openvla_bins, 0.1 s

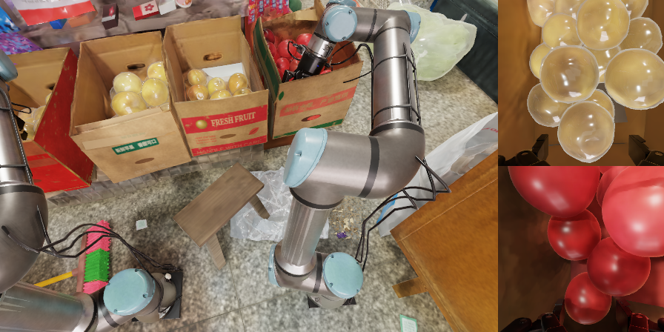R 147 -217 889, -35 74 57, 91 12 40, 60. L -710 -76 773, 2 52 85, 98 -16 8, 88. Camera 795, -2 -52 -85

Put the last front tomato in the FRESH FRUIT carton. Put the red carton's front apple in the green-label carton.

127 130 130 128 128 128 175 128 130 130 128 128 128 255
